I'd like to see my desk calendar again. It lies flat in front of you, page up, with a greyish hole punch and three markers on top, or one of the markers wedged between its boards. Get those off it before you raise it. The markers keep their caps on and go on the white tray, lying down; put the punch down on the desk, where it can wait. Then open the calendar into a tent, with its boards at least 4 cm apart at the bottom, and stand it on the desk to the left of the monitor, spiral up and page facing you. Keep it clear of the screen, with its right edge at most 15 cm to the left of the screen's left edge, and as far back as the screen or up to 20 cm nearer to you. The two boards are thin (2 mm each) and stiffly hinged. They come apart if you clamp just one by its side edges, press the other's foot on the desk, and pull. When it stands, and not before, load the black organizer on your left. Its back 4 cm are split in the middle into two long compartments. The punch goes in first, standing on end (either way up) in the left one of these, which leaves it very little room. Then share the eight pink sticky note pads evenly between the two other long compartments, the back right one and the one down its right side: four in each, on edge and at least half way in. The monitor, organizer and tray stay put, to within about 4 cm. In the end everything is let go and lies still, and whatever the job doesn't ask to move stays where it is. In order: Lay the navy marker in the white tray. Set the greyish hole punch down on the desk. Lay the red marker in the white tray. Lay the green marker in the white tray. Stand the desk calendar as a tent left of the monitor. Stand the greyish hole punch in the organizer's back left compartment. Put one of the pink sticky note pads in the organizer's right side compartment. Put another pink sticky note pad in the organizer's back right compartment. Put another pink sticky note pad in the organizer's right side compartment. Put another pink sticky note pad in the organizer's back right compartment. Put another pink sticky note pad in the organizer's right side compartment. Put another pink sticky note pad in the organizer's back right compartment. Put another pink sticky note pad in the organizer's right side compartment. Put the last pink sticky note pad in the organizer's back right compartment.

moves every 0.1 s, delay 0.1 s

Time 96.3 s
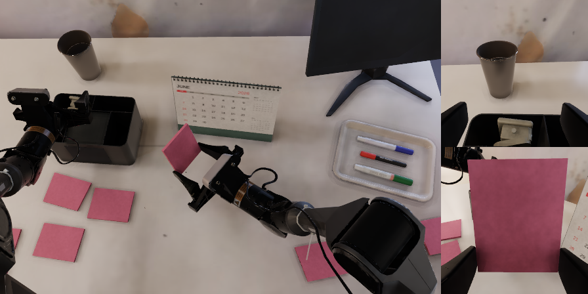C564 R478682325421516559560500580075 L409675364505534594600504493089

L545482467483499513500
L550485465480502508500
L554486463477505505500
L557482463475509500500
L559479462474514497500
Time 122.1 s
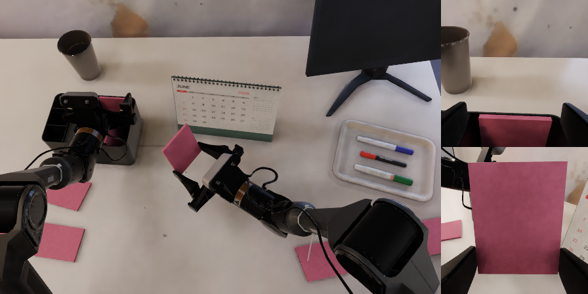C564 R478681324421517559560500580075 L430686369509532594600496491089

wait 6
L500496497
L500491495
L499479488
L499467483
L505463476496500504500
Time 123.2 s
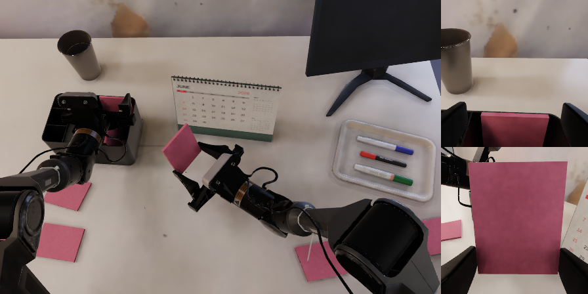C564 R478681324421517559560500580075 L430682367509532594600496492090

L511464471492500507500
L519473468486502509500
L524481467482504509500
L528485466479507507500
L531483466478509505500
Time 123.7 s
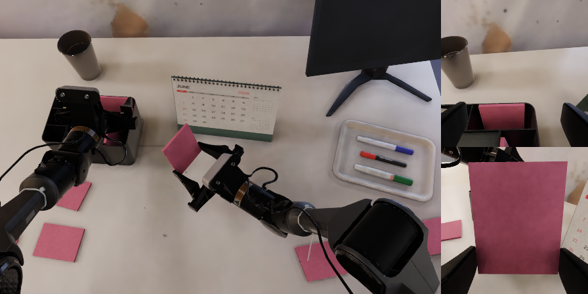C564 R478681324421517559560500580075 L436670356508546588599505488090

L534480464476513502500
L536480462474516501500
L539480460473522497500
L539480458473525494500
L542480456475530491500
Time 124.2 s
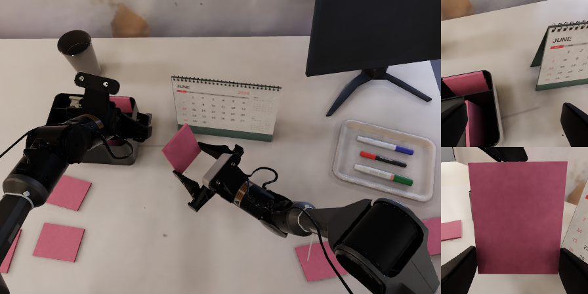C564 R478681324421516559560500580075 L451663342523573564594499467090

L543481455475532488500
L543492460480523491500
L542502465485514495500
L530510476491506499500
L519514484495502500500
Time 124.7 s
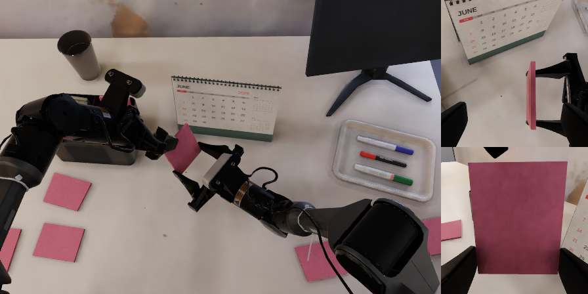C564 R478681324421516559560500580075 L468658327548582532578477442090

L507512491497500501500
L501507497
hold
hold
hold
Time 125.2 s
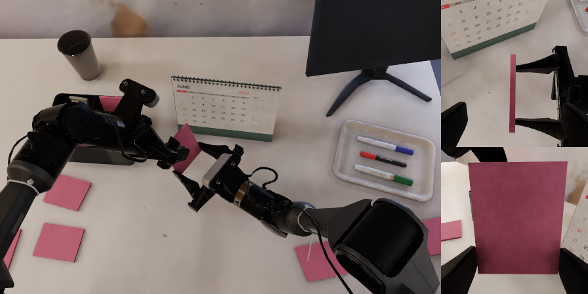C564 R478681324421516559560500580075 L471661324548583528577475441090

hold
hold
hold
hold
hold
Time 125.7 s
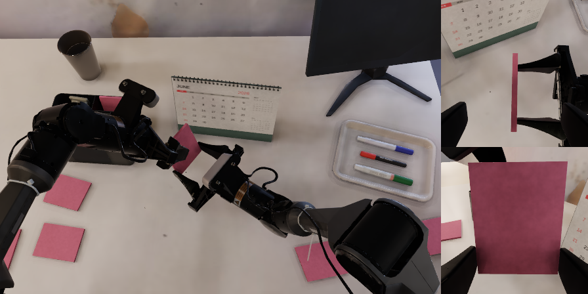C564 R478681324421516559560500580075 L471662324547583528578476442090

hold
L506504505500500500460
L512508511500500500460
L511508512500500500460
L508506512500499499460
L504502508501499499460
